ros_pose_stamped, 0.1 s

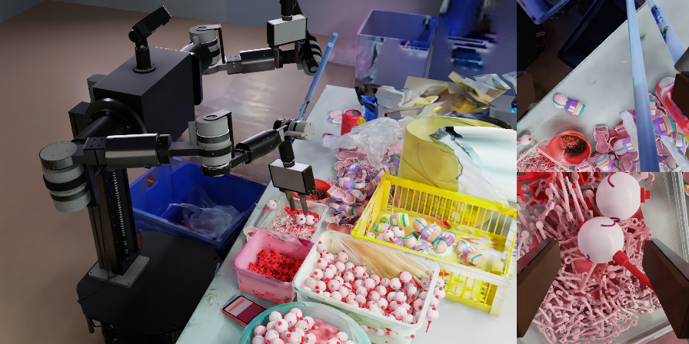R 515 5 83, 24 -3 -97, 91 -35 24, 44. L 306 495 360, 2 1 -100, 66 75 2, 74. Camera 921 -1469 1271, -29 77 -56, 94 35 0
right_pose: {position: {x: 0.5151, y: 0.0052, z: 0.0833}, orientation: {x: 0.816, y: 0.565, z: 0.091, w: 0.083}}
right_gripper: {position: 0.0441}
left_pose: {position: {x: 0.3061, y: 0.4945, z: 0.3596}, orientation: {x: 0.355, y: 0.935, z: 0.010, w: 0.006}}
left_gripper: {position: 0.0740}

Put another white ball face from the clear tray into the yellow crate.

right_pose: {position: {x: 0.5172, y: 0.0040, z: 0.0737}, orientation: {x: 0.815, y: 0.566, z: 0.091, w: 0.083}}
right_gripper: {position: 0.0437}
